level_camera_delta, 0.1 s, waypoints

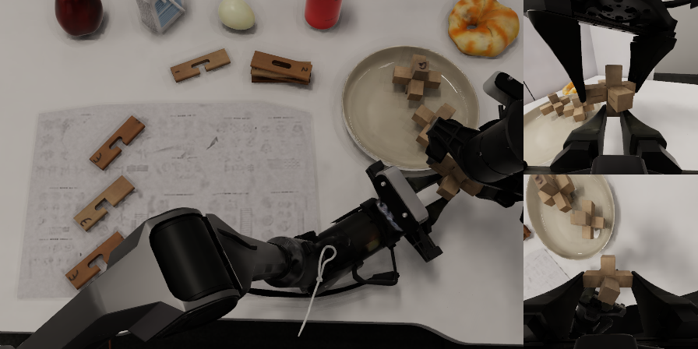R 264 738 298, -8 98 18, 82 16 -55, 69. L 254 781 293, 85 11 52, 51 9 -85, 19. Camera 859, 1 93 37, 100 -1 0

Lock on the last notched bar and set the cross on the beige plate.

R500498498495529501487 L501499499500501499487
